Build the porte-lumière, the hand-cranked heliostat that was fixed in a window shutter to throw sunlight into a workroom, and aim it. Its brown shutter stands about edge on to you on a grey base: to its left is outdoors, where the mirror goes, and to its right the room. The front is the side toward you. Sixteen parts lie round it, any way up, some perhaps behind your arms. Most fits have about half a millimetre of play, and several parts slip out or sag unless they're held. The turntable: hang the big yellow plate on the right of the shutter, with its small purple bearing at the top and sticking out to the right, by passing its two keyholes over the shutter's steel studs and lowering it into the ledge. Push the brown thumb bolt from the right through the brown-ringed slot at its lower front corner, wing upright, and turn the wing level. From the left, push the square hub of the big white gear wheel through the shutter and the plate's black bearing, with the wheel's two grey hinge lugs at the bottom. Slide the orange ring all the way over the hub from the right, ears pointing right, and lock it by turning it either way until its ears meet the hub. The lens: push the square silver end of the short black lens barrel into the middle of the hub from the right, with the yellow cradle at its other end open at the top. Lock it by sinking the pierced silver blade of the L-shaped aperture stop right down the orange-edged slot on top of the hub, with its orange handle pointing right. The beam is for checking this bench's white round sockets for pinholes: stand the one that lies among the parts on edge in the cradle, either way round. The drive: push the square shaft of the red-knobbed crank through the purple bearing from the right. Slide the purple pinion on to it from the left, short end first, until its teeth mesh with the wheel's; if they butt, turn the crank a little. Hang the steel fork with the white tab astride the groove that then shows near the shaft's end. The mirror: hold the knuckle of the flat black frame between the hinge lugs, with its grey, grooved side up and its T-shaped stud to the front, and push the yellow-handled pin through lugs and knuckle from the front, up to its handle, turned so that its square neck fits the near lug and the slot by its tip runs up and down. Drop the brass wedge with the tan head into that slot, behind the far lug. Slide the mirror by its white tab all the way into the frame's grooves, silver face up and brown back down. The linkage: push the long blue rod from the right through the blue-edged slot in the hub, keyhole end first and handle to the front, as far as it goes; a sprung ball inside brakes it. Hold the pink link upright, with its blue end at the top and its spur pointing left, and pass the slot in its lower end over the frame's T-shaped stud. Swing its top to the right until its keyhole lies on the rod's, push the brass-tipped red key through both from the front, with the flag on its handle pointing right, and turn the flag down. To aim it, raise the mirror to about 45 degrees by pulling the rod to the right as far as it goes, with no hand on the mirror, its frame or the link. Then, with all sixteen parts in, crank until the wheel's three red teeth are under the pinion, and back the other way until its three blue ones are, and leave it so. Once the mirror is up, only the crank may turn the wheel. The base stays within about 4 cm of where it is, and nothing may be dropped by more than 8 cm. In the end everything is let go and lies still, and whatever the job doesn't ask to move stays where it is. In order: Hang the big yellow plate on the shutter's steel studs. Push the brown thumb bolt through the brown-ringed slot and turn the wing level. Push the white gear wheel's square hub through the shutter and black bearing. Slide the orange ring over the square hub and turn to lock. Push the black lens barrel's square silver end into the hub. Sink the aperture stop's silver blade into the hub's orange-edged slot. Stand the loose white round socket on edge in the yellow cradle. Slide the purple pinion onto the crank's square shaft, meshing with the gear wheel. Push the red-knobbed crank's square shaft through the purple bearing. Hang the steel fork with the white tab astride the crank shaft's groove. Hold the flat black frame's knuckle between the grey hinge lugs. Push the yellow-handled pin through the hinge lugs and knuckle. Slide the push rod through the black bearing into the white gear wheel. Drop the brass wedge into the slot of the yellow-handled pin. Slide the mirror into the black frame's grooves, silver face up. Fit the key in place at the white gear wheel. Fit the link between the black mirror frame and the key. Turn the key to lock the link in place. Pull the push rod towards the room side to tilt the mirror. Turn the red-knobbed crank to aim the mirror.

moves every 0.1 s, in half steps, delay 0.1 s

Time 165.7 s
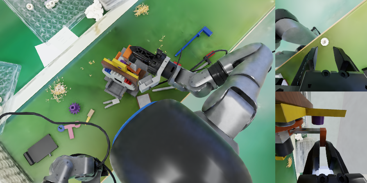C579 R496641313414499551500400498011e570619298 L470678221504597475401501488036e452612202

R501516499
R503520500496500499490
R503526500
R503524500493500499490
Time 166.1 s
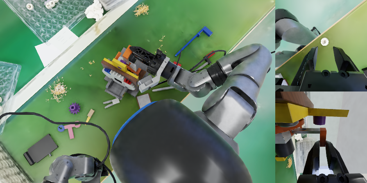C579 R496642313414498551501400498012e570620297 L470678221504597475401501488036e452612202

R503524500
R504524501
R504524501497500500490
R503524500
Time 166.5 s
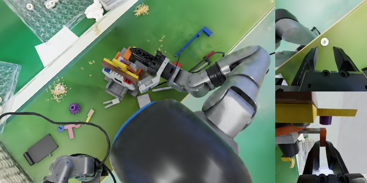C579 R496644313414498551502400500012e570621297 L470678221504597475401501488036e452612202

R503528500
R500500500500500500490
R500500500500500500490
hold
